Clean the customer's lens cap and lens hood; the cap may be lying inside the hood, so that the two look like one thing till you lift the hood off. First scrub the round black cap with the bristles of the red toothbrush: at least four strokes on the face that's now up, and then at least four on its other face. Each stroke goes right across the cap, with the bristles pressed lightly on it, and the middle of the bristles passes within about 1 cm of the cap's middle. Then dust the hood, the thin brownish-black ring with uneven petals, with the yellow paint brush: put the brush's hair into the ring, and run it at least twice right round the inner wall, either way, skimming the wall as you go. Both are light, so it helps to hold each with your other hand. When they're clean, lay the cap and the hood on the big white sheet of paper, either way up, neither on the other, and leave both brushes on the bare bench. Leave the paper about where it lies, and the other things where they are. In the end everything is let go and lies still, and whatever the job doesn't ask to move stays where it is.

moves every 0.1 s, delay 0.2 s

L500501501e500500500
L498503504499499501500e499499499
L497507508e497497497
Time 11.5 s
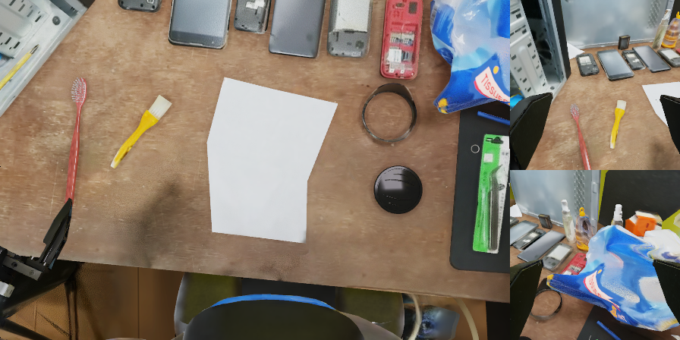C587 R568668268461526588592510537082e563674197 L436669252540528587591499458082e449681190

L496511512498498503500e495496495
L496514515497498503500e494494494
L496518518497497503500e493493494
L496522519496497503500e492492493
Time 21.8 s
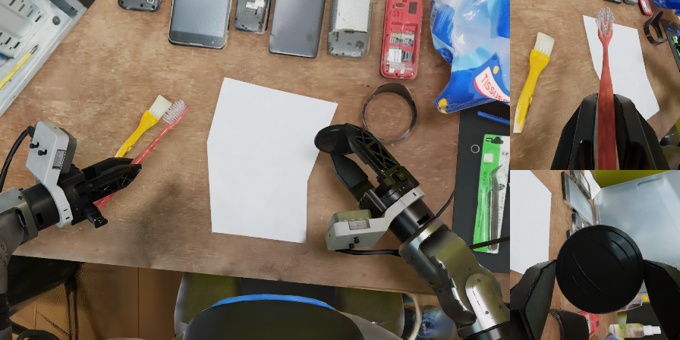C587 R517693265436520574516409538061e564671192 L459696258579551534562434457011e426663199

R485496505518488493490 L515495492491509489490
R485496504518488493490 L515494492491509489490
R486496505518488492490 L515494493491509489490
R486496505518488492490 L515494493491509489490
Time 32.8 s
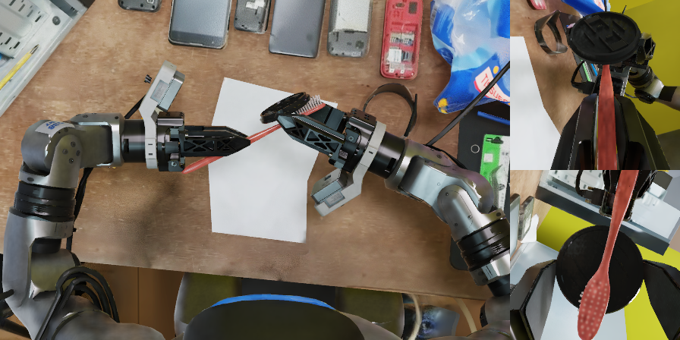C587 R501685273409498542486408464061e564673217 L490686264599512497510406467011e435671225

L490501497500502501490
L488501496
L489502496500502502490
L490501497
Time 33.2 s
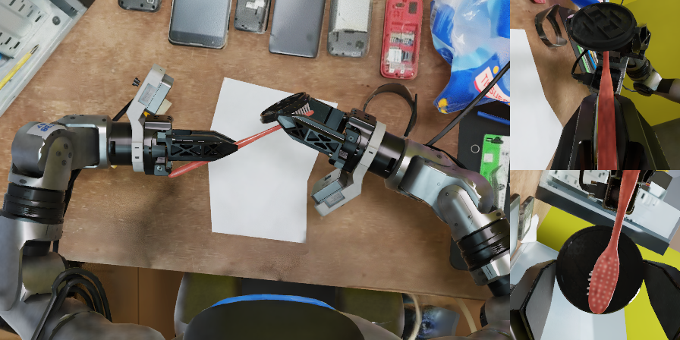C587 R501685273409498542486408464061e564673217 L487686263599512495510406467011e433669225

L491502497500502501490
L492502498
L493502498
L493500499
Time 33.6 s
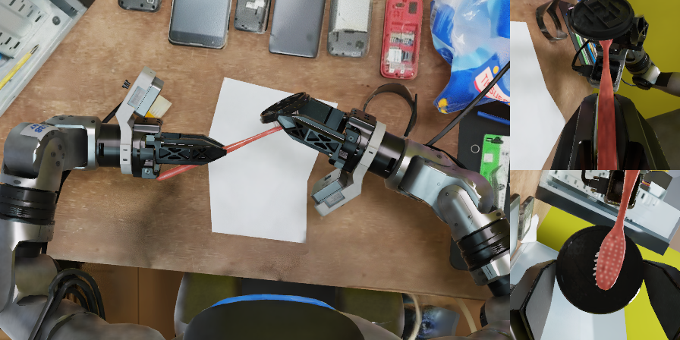C587 R501685273409498542486408464061e564673217 L484686261599512493509406467011e432667225

L493501498501501502490
L493502498
L493502498
L494501499
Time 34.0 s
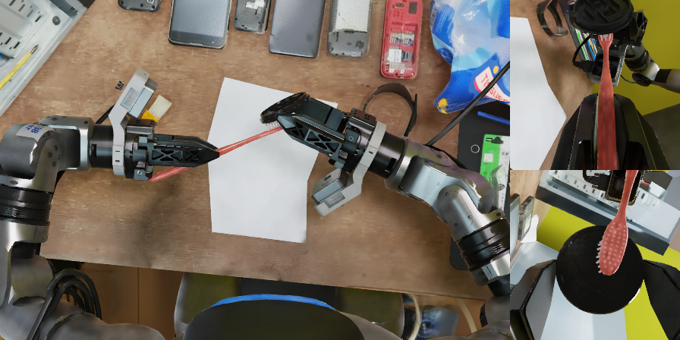C587 R501685273409498542486408464061e564673217 L483686261599513492510406467011e431666224

L494501499
L494502499500501501490
L493502498
L493502499
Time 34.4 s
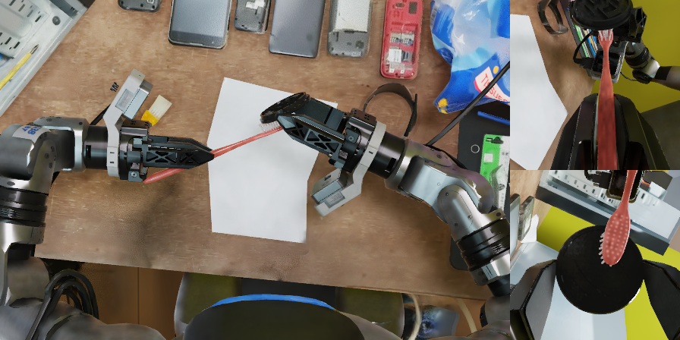C587 R501685273409498542486408464061e564673217 L481685260599513491509406467011e430665224

L493501499
L494502499
L494501499500501501490
L494501499
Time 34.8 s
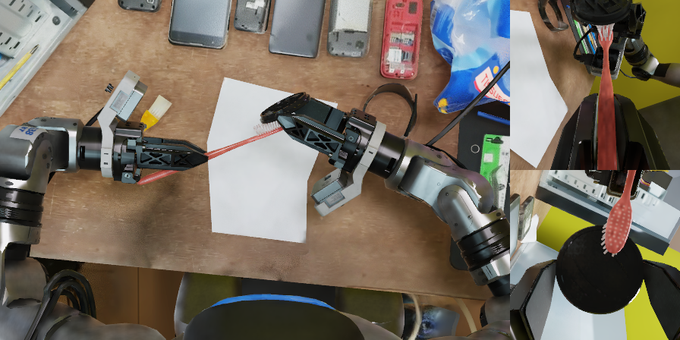C587 R501685273409498542486408464061e564673217 L480686260599513490509406467011e430664224

L496502500
L497501500
L498501501
L498500501
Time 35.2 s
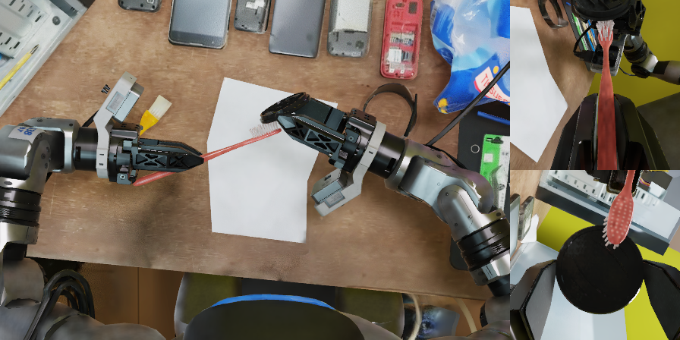C587 R501685273409498542486408464061e564673217 L479686259599513489509406467011e429664224

L498501501
hold
hold
hold
hold
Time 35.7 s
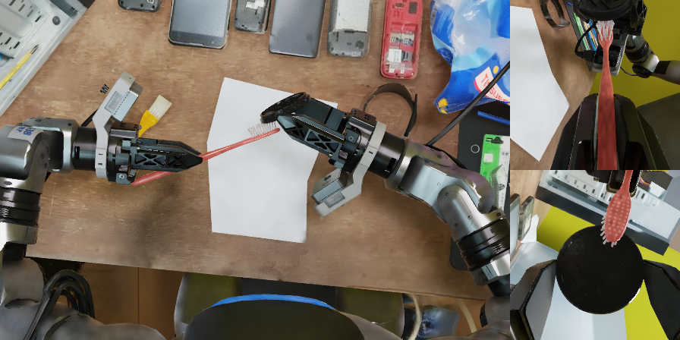C587 R501685273409498542486408464061e564673217 L478686260598514489510406467011e429664224

L501500499501496499490
L502501499501492497490
L504499499501489495490
L505497501502489494490
L504496501502493496490
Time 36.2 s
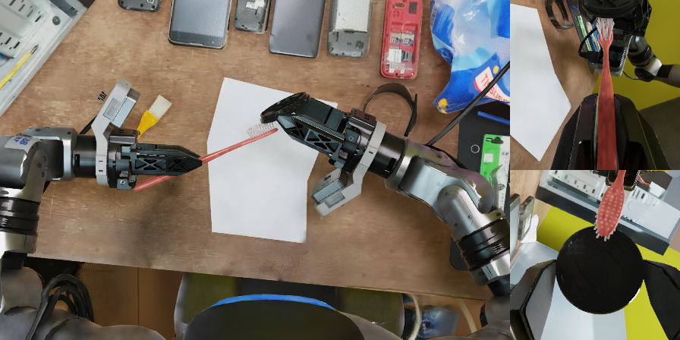C587 R501685273409498542486408464061e564673217 L478688259599512497511406468011e429665221

L502495503503496497490
L501495503503498498490
L501495502502498498490
L501496502
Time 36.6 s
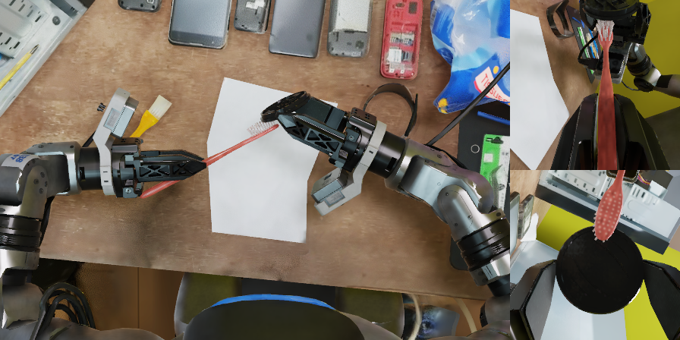C587 R502685274409498542486408464061e564673217 L479688258599511502511406469011e429667217

L501496502
L500497502
L500498501
L500498501
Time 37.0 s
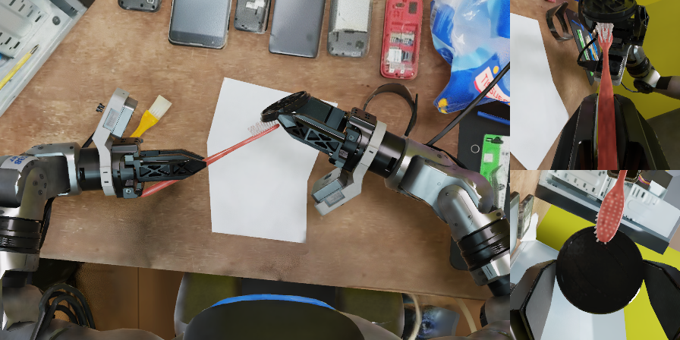C587 R502685274409498542486408464061e564673217 L479687259599510504511406468011e429667217

L500498501
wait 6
L506499503
L511498505
L514499507500501501490
L512500506
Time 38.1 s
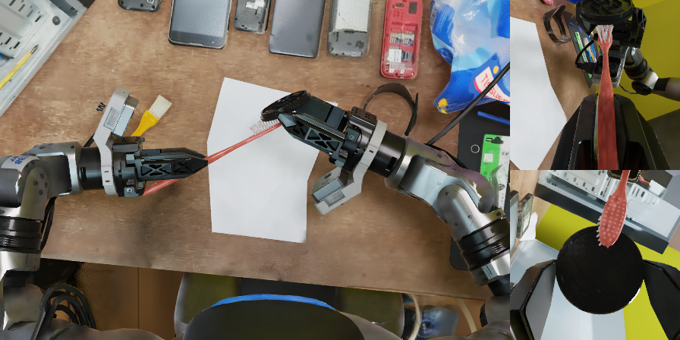C587 R502685274410497543486408464061e564673217 L481686259600508504509406467011e430668217

L513502505
R499501498 L514503505500498501490
R499501498 L515503505
L515502506500497501490
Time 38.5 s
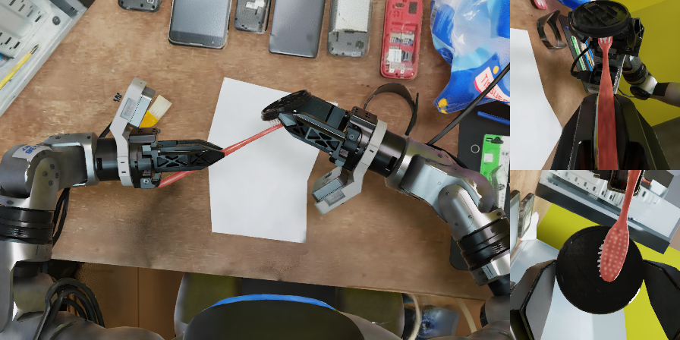C587 R502685274409498542485408464061e564673217 L486685262600507504508406467011e432670219

L515503506500497502490
L515502507500497502490
L515502507501497502490
L515502507501497501490
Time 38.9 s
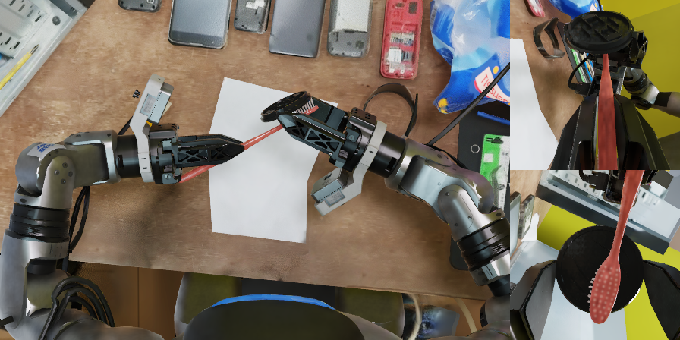C587 R502685273409498542485408464061e564673217 L491685263600507507508406468011e435673220

L505503502501499502490
L494503498500501502490
L486504495500503503490
R502500502 L484505494500503503490
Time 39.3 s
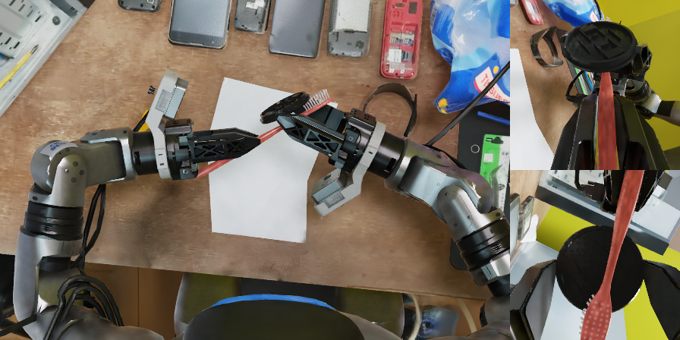C587 R501685273409497541487408464061e564673217 L494685264599506508508406467011e437674220

R503501502 L483507495500502504490
R502500502 L483507495500502504490
R502500502 L482507495499502504490
L482507495499502504490
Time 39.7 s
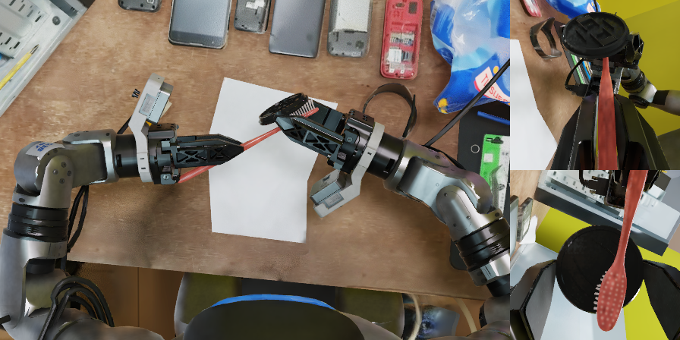C587 R501685273409497541486408464061e564673217 L489684262600506504507406467011e434672220

L482507495499502504490
L482508495499502504490
L481508495499502504490
L481508495499501504490
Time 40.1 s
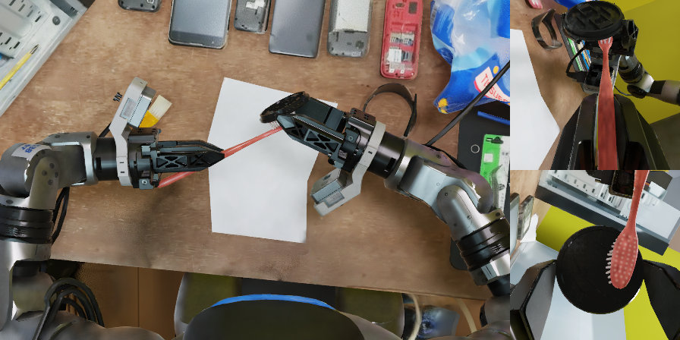C587 R501685273409498542486408464061e564673217 L483684260600506501506406466011e431668219

L493508499499500504490
L504507502499498503490
L512507505499497503490
R498498498 L514505505499497503490
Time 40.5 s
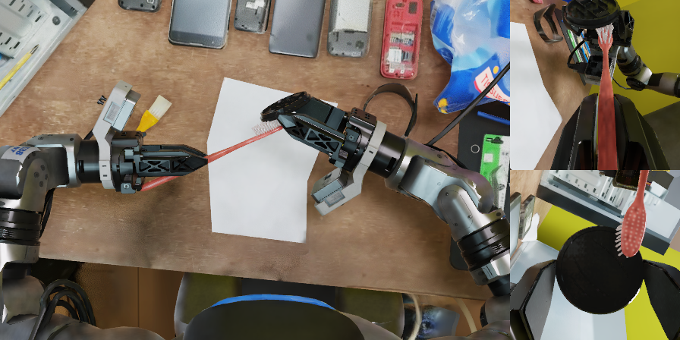C587 R502686274410499543484408464061e564673217 L481685260600507500506406466011e430667219

R497498497 L514505505499497502490
R497499498 L514504505499497502490
R497499498 L515503506500497502490
R498499498 L515503506500497502490
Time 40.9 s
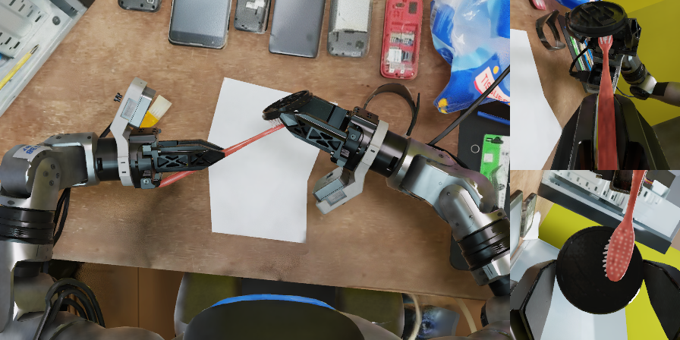C587 R502686274410498543485408464061e564673217 L486685261600507504508406467011e432670219

R498499498 L515502506500497501490
R498499499 L515502507
L516502507501498502490
L516503507501497502490
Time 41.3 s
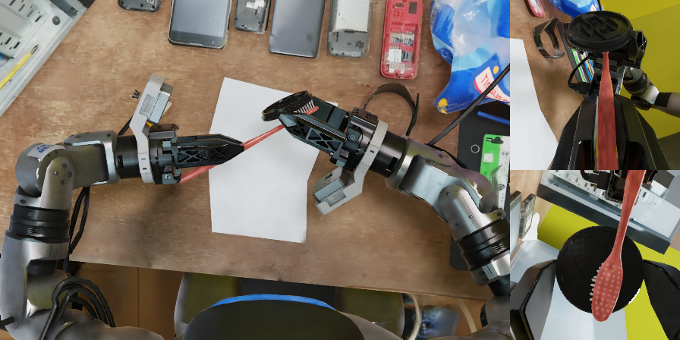C587 R502685274409498542485408464061e564673217 L491685263600506507508406468011e435673220

L504504502500499502490
L493503497
L486504494500503503490
R503501502 L484506494500503504490
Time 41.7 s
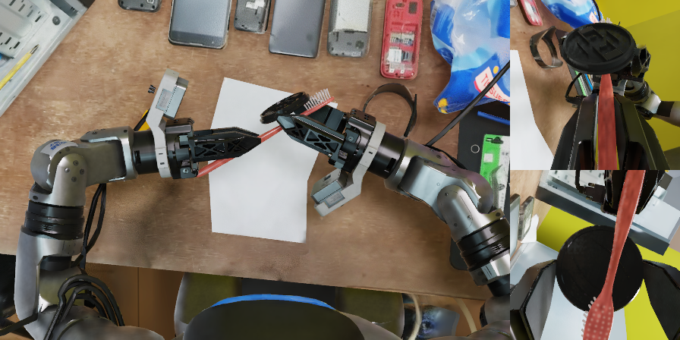C587 R501685273409497541487408464061e564673217 L494685265600505508508406467011e437675221

R503501502 L483507494500503504490
R503501502 L483507494499502504490
R503501502 L483508494499502504490
R503502502 L483508495499502504490
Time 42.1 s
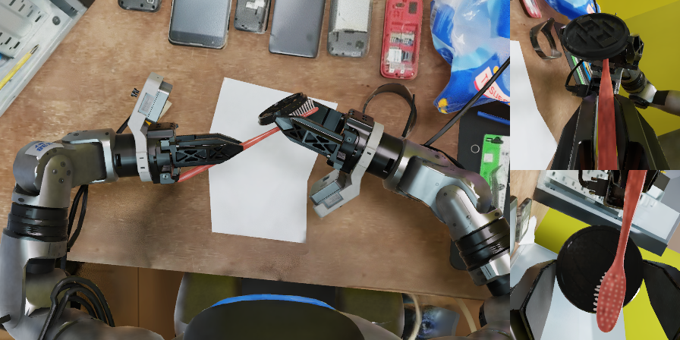C587 R501685273409497541487408464061e564673217 L488684262600506504507406466011e434672220

R503502501 L482508495499502504490
R503502501 L482508495499502504490
R502502501 L481508495499502504490
R501501501 L481508495499502504490
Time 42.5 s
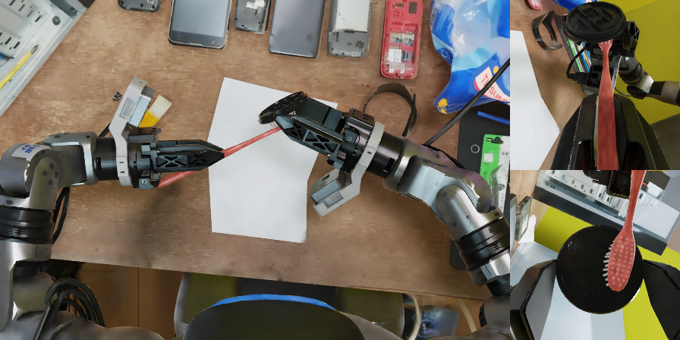C587 R501685273409497542486408464061e564673217 L483684260600506501506406466011e431669219

R501501501 L493508498499500504490
L505507502499498504490
L512506504498497503490
R499499498 L514505504498497502490
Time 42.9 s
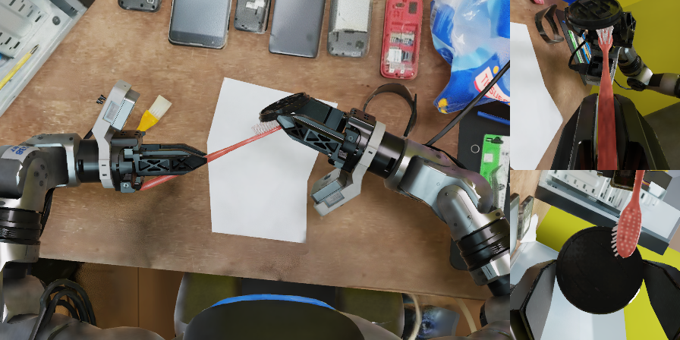C587 R502685274410498543485408464061e564673217 L481685260600507501507406466011e430667219

R498499498 L514504504499497502490
R498499499 L514504505500497502490
R498499499 L515504506500497502490
L515504506
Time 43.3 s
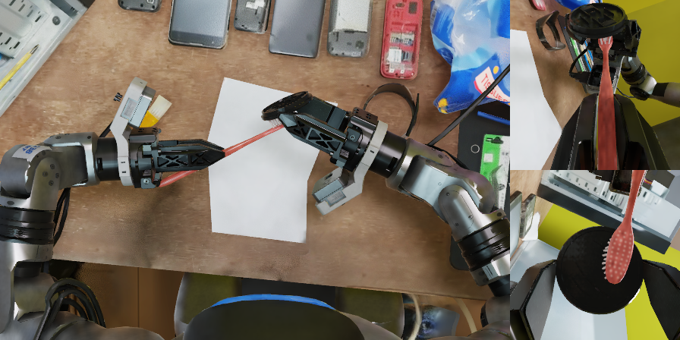C587 R502685274410498543485408464061e564673217 L486685262600507504508406467011e432670219

L515503506500497501490
L515503506
L515502506500497501490
L515503506500497502490
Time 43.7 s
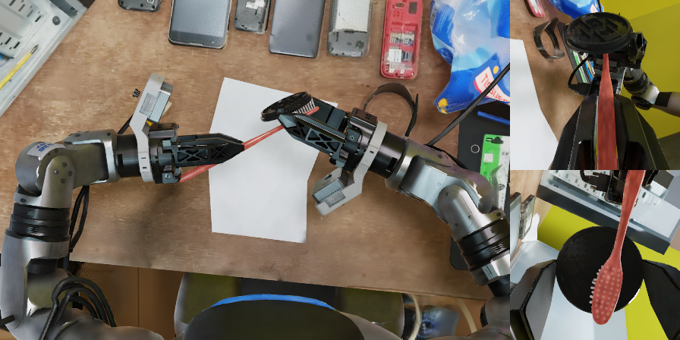C587 R502685273409498542486408464061e564673217 L491685264600506507508406467011e436674220

L505503502500499502490
L494504497500502503490
L486504494500503503490
R502501502 L485506494500503504490
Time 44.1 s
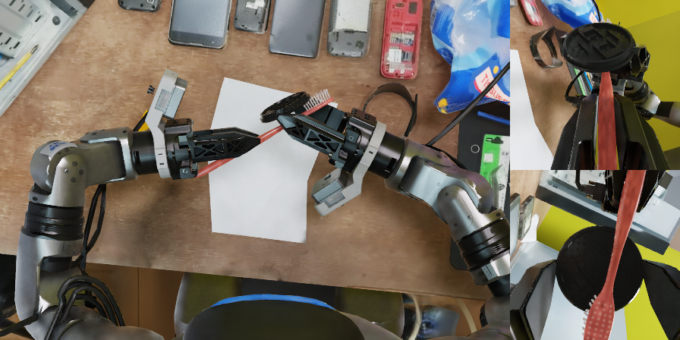C587 R501685273409497541487408464061e564673217 L493684265600505508508406467011e437675220

R503501502 L490507496500502503490
R503502502 L490508496499501504490
R503502502 L489508496499501504490
R503502502 L487507495499502504490
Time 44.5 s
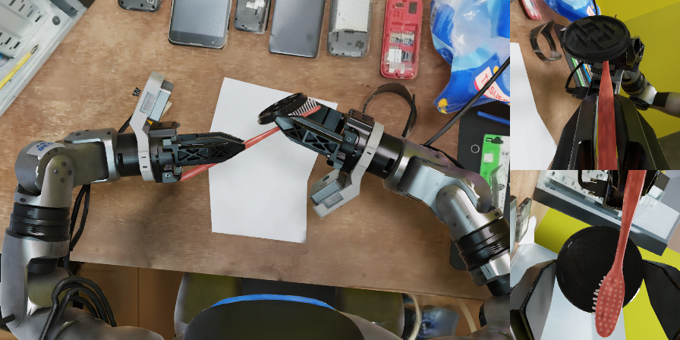C587 R501685273409497541487408464061e564673217 L490684263600505506507406466011e434672220

R503502501 L488507496499502504490
R502502501 L489508496499501504490
R502502501 L490508497499501504490
R502502501 L491508497499501504490
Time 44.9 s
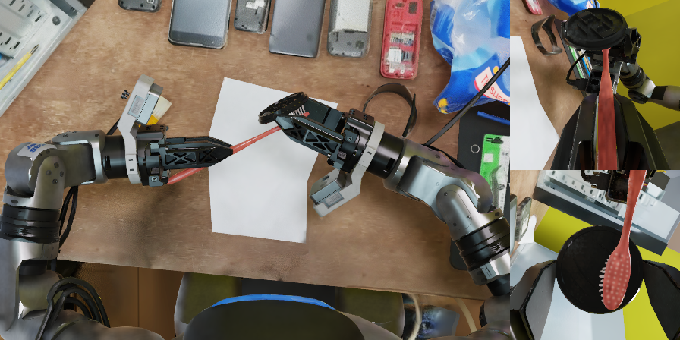C587 R501685273409497541487408464061e564673217 L486684262600506503507406466011e433671220

R502502501 L492508498498501504490
R501501500 L492507498499501504490
L492507498499500504490
L492507498499500504490
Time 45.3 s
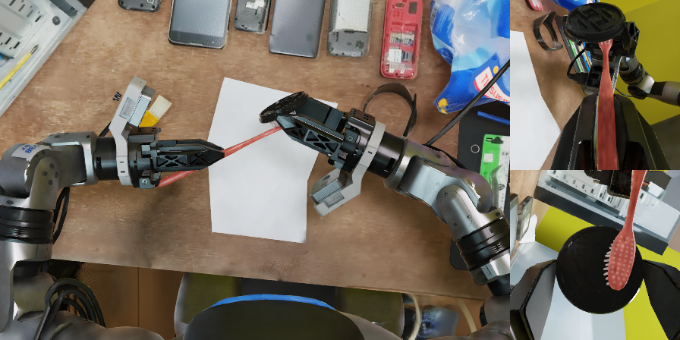C587 R501685273409497542486408464061e564673217 L484684261600506502507406466011e431669219

L493507498499500503490
L493507498499501503490
L493507498499501504490
L492507498499500504490
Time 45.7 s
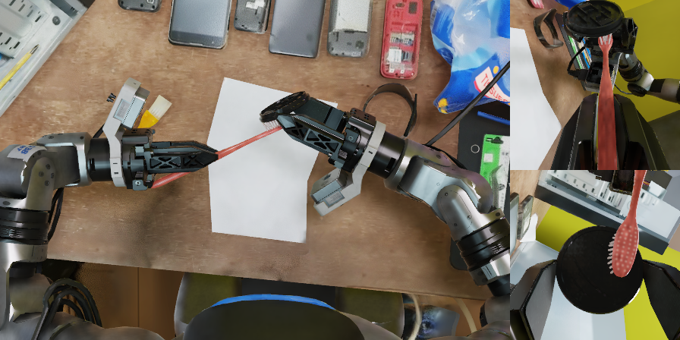C587 R501685273409497542486408464061e564673217 L482684260600506501506406466011e431668219

L493507499499500504490
L493507499499500504490
L492507498498500504490
L492507498499500504490
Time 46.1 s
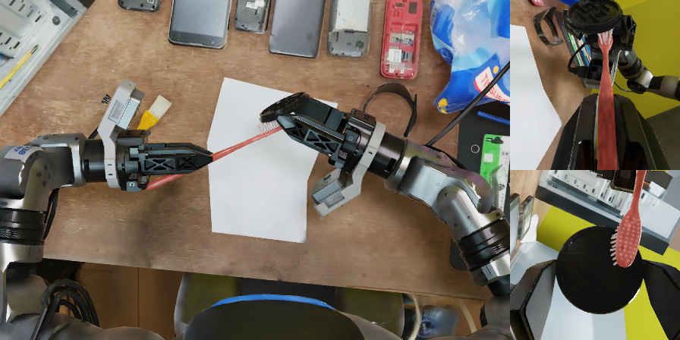C587 R501685273409498542486408464061e564673216 L481684260600506500506406466011e430667219

L492507498499500504490
L493507499498500504490
L495508499498500504490
L496508499498500504490
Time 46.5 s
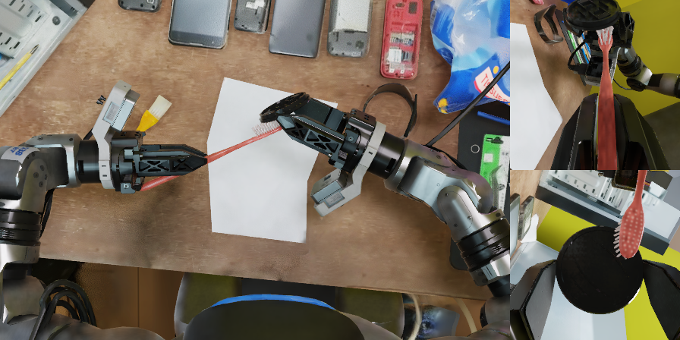C587 R501685273409498542486408464061e564673216 L479684259600507499506406466011e429667219

L497507500499500504490
L497507500499500504490
L497507500499500504490
L497507499498500504490
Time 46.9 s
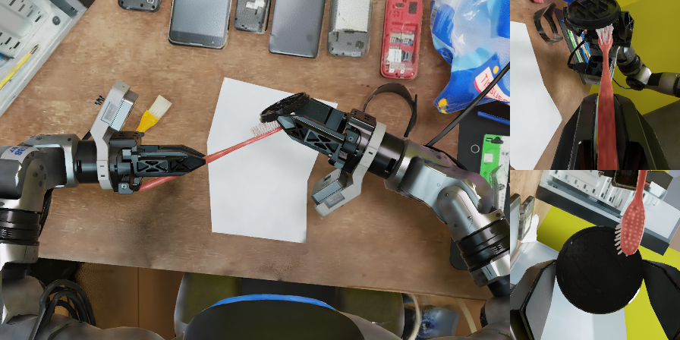C587 R501685273409498542486408464061e564673216 L479684259600507499506406466011e429666219

L498505499499500503490
L499504499
L499503500
L500503500
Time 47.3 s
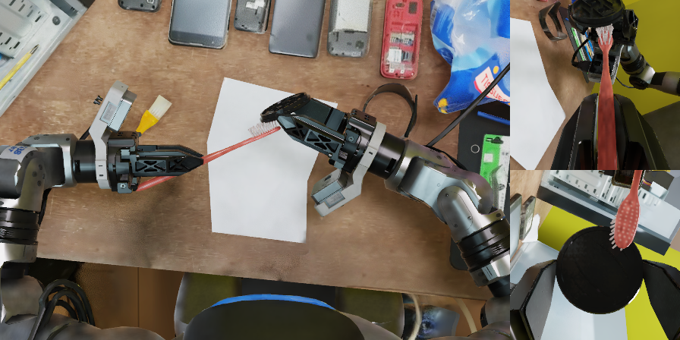C587 R502686273409498542485408465061e564673216 L478685259600509499508406466011e429666219

hold
hold
hold
hold
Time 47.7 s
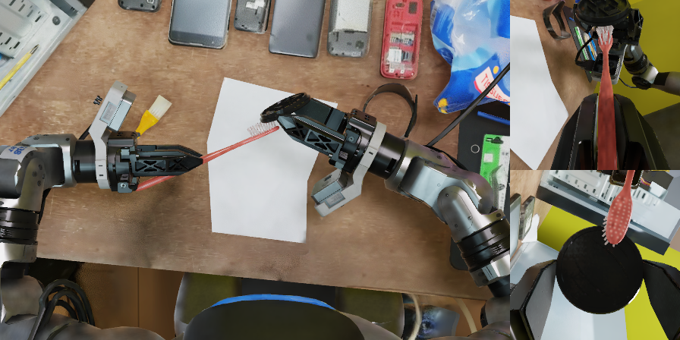C587 R502685273409498542485408464061e564673216 L478686259599510500510406467011e429666218

L497501494499500499490
L494502490498499499490
L492502486
R501500502 L493498485499500497490
L495497487499501496490
R499501501495502500490 L493498489504501499490
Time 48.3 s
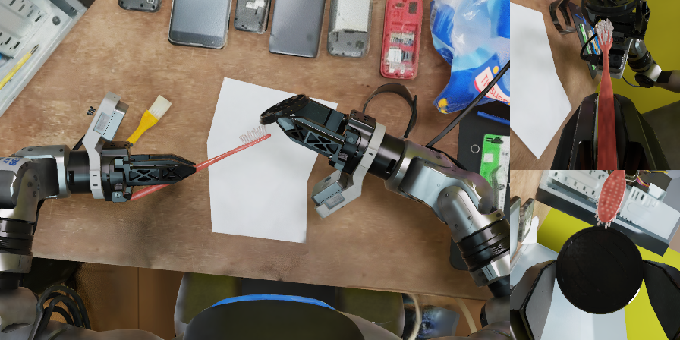C587 R501685273409498541486408465061e564673216 L475688256599512501512406469011e427665215

R497503501490502500490 L490500490508501502490
R496501500490502501490 L491501491509501504490
R495502499486502501490 L494501494512502506490
R493503499482502502490 L495501496516502508490
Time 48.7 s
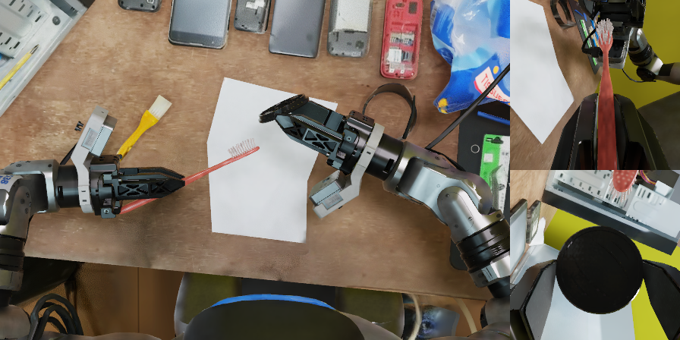C587 R501687273410502543484405472061e564673216 L472689253599514503514408463011e426663211

R492504498478502502490 L494503497519502510490
R491504498477502503490 L494503497520502510490
R491503498478503503490 L494503498520502510490
R491503498478503502490 L494503498520502511490
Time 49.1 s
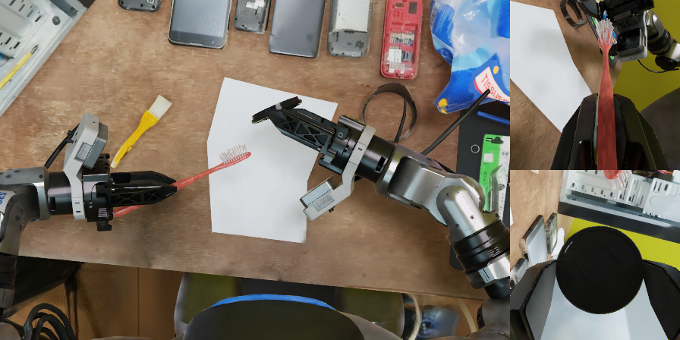C587 R499689273411513544484401496061e563674216 L470690252597525505523420445011e425661207

R491503497478503502490 L494503499520502511490
R492504497477502502490 L493503499520502511490
R491504497477502503490 L493503500520502511490
R490505496476502502490 L493503500520502511490
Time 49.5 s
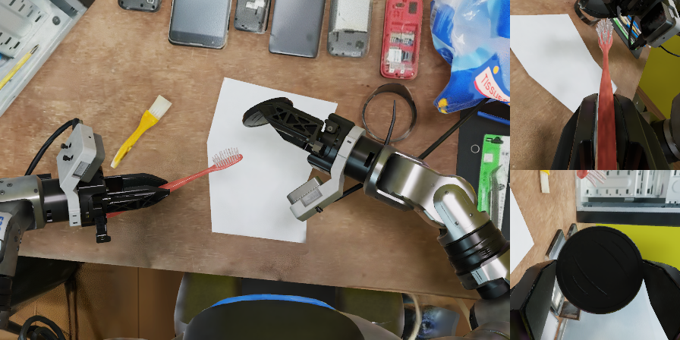C587 R496691272413523544485404522061e561675216 L467691251592537511533439428011e424659202

R489505496477502502490 L492504501520502512490
R490504496477502502490 L491504501520503512490
R490505496477502502490 L490504502520503512490
R490505495477502502490 L490505502519503512490
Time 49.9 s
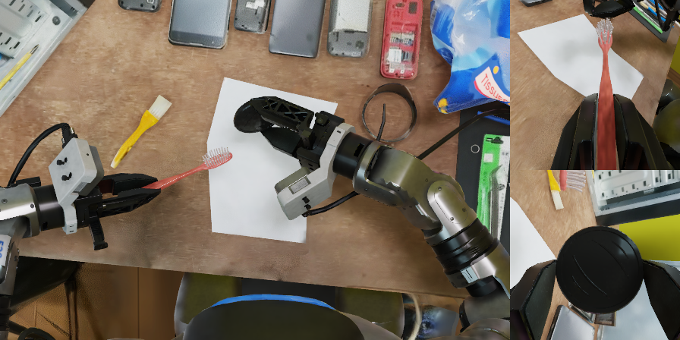C587 R493694271414534539488413549061e559677217 L464693252586546519539463415011e425659197

R490505495477502502490 L490505502519502512490
R490505495477502502490 L489505502519503512490
R490505495478502502490 L489506502518503512490
R490505495479501502490 L489506502516503511490
